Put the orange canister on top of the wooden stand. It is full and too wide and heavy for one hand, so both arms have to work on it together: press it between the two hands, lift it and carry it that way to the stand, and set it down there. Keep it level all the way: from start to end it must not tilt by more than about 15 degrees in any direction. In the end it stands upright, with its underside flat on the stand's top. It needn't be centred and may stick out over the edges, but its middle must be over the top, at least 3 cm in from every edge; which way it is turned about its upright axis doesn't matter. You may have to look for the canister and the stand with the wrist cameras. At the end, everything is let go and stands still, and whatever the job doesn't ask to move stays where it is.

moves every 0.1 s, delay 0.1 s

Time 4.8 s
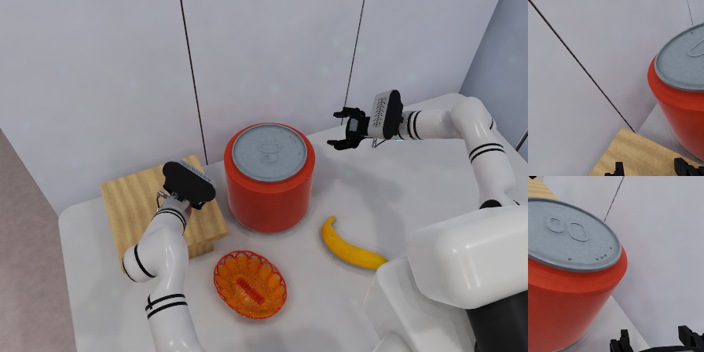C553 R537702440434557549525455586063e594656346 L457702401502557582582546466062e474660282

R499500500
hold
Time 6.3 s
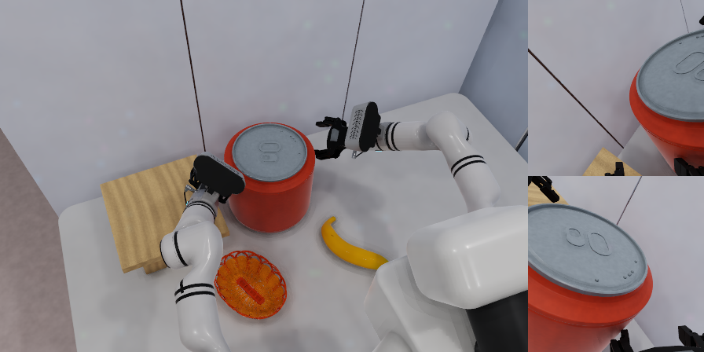C553 R526706435434557550525454585063e590658342 L469706407502558582582546466062e478661286

R487496492498498503500 L513489508504501498500
R484494490498498504500 L516487509504501497500
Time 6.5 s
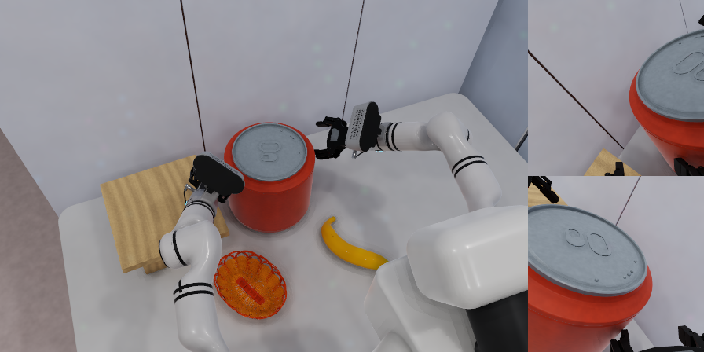C553 R526706435434557550526455585062e590658342 L469706407501557582582546467062e478661286

R482492489498497504500 L518485510504502497500e494497502
R481491489498496504500e504501500 L518483510504502497500e492496502
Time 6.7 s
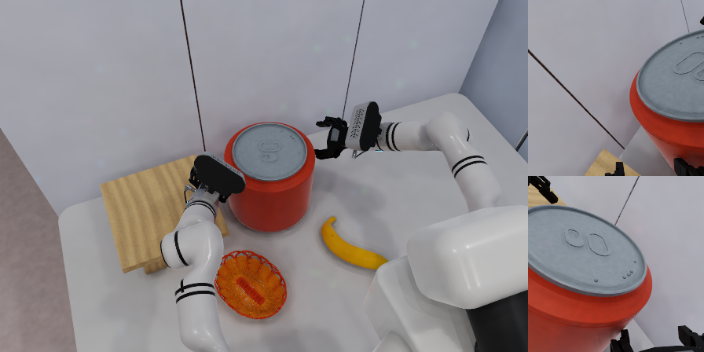C553 R527706436435557550526455585062e591658342 L469706407501557582583546467061e477661286

R479489487498496505500e506502501 L518480510504503497500
R481487488498497506500 L519478510505503497500
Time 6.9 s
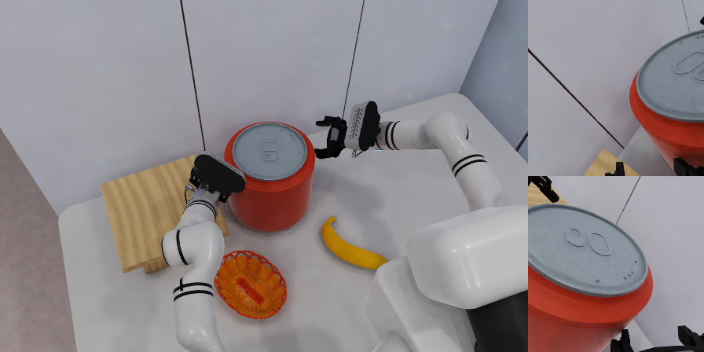C553 R526705435435557550525454585062e592658343 L469706407501557582583546467061e476660286

R481484490498497505500 L520476511505503496500
R480482490499497505500 L519474512505503496500
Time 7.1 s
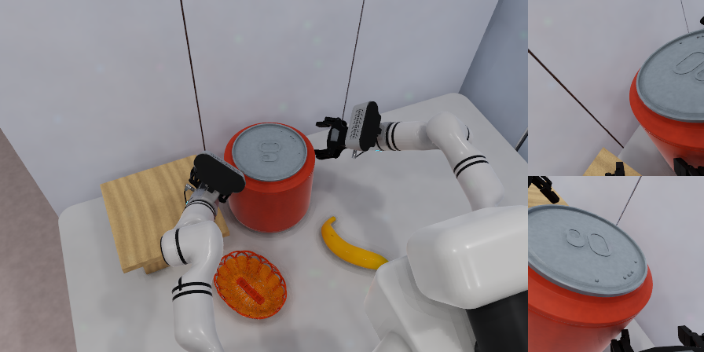C553 R526705435435557550526455586062e593658342 L469706407501558581583545466061e475660286

R480481489499496505500 L519472512506503497500
R480482489499497505500e506501502 L519470513507502497500
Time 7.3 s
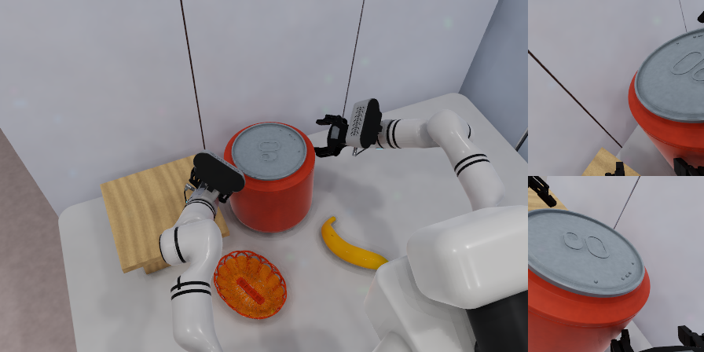C553 R526703435434557550526455585062e593658343 L469705406502559581583545466061e475660286

R480484488499496504500e508501502 L518471513506502497500e492495502
R482485489498497505500 L519474512506503497500e491494502
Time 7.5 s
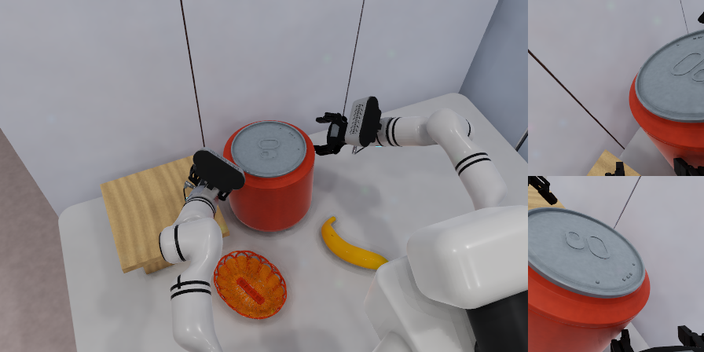C553 R526702435435557550525454585061e595659343 L469704406501559581583544467061e473659286

R481485490498497506500 L519474513507504497500
R481486490499497505500 L519473514507503497500
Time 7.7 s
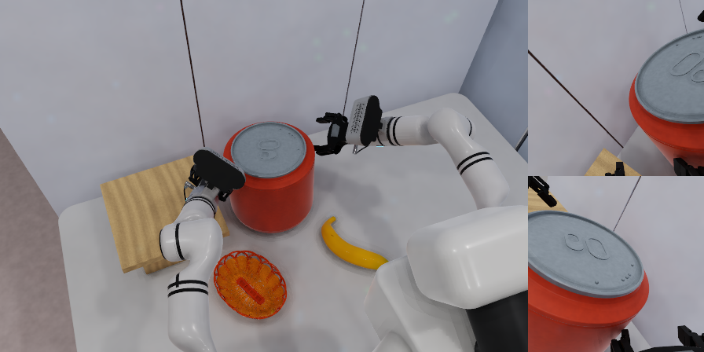C553 R526701435435557550525455585061e595659343 L469703406502559581583545466061e472658286

R481488490499497505500 L519475514507502497500
R481488490499497505500e501500501 L519476514506502497500
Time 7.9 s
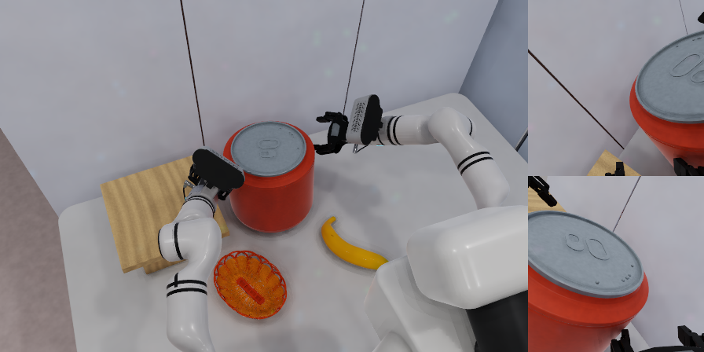C553 R526701435434557550526455586061e596659343 L469703406502559581583545466061e472658286

R481489490499497505500e501500501 L519478513506503497500
R482488491499497506500 L520477513507503497500
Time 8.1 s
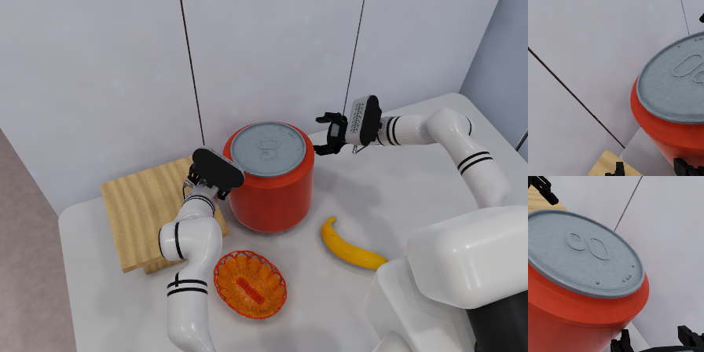C553 R526702435435557549525455586061e596659343 L469703406501559581583545466061e472658286

R481487492499497506500 L520477513507503496500
R481488491498497505500 L520478513507503496500
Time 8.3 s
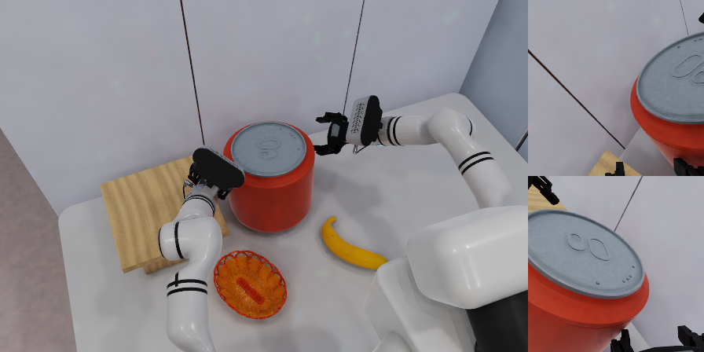C553 R526701435434557550525455585061e597659344 L469702406501559581582545466061e472658286

R481487490499497505500 L519478513506502496500
R479487490499497505500 L518479512506502497500
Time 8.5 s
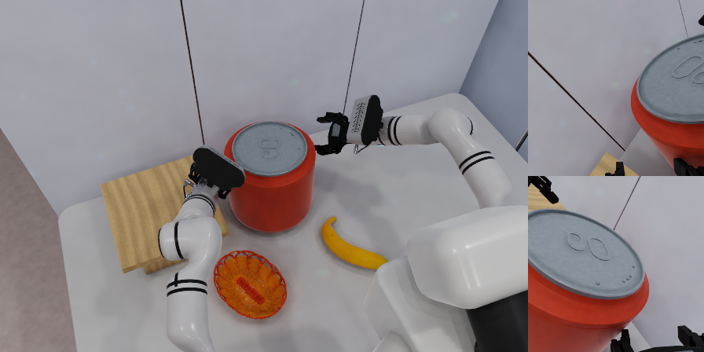C553 R526702435435557549525455586061e597659344 L469702407502558581583545466061e472658286

R479487490499497505500 L519479512506503497500
R480488490499497505500 L519479512506503497500
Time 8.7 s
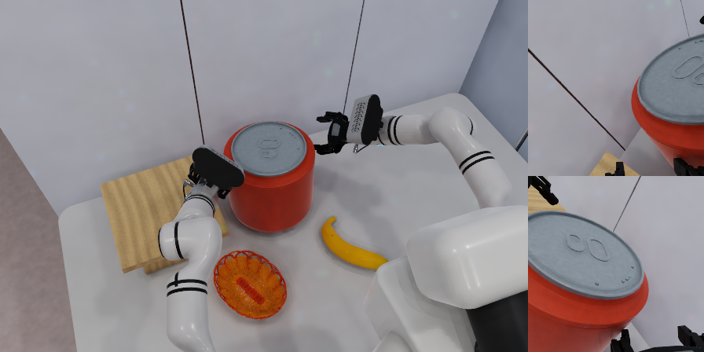C553 R526701435434557549526455586061e597659344 L469702407502558581583545466061e472658286

R480488490499497505500 L519479512506502497500
R480483490499497505500 L520474512506503496500
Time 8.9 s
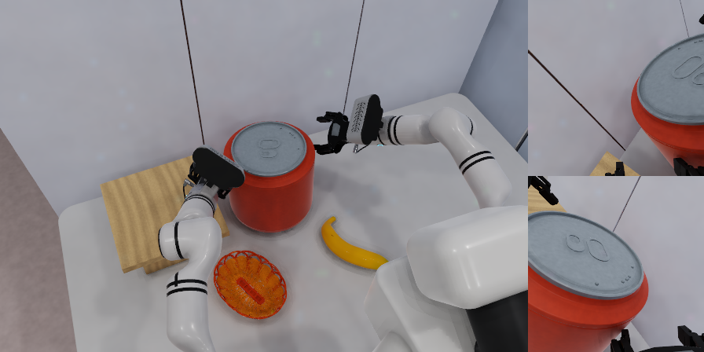C553 R526701435434557549526455586061e597659344 L469702407501558581583545466061e472658286

R480477490499497505500 L521468512506503497500
R479469490500496505500 L520459513507503497500
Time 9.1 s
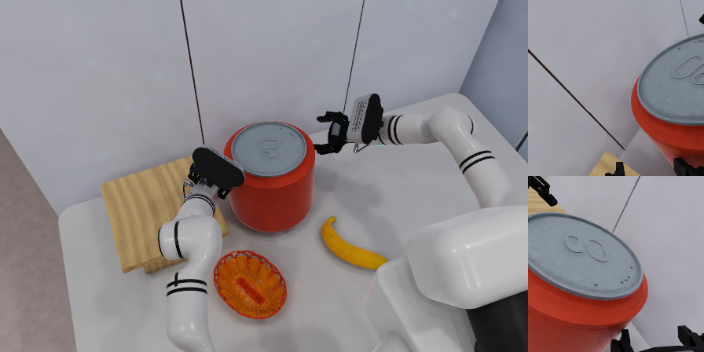C553 R526700435434557549526456586061e597659344 L469701406502559581583544466061e472658286

R479464491500496505500 L521454514507504497500
R479462491500496505500e507496508 L521452514507504497500
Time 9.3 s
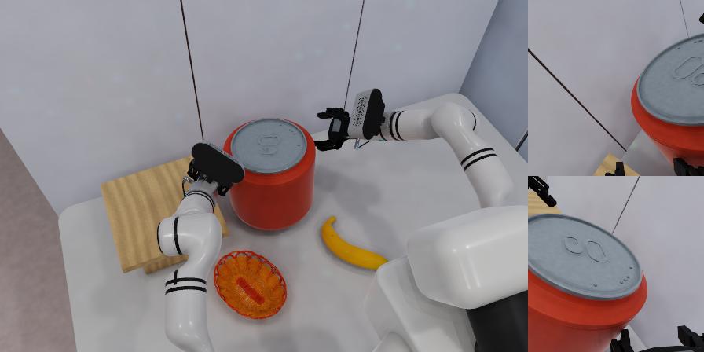C553 R526696435434557549526456586061e597658345 L469698406501559581583545466061e471657286

R478463491501496504500e509495510 L522453513507504497500
R481462491500496506500 L523453512507504497500
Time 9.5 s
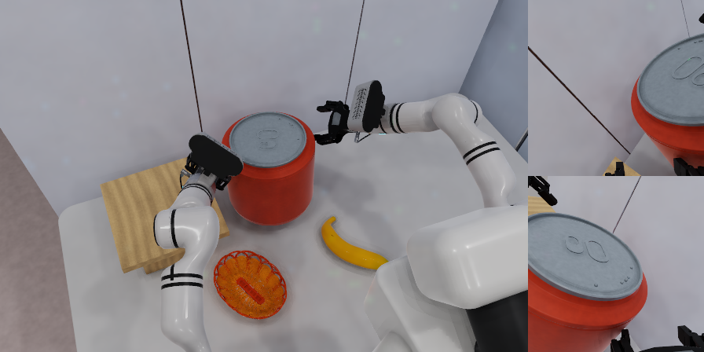C553 R526691435435558549525455586061e599657347 L469692406501559581583544466061e469656287

R481461490500496506500 L523452512507504497500
R478459489501496506500 L522452512507504497500
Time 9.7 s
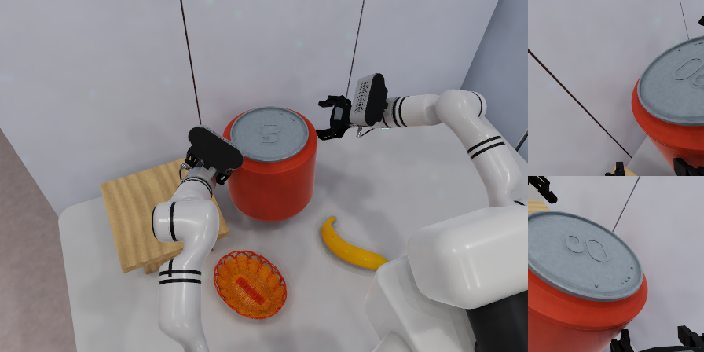C553 R526688435435558549526456586061e600656348 L469688406502559581583544466061e468655288

R478457490501496506500 L522453511507504497500
R478458489501496505500e503490511 L521453510506505497500
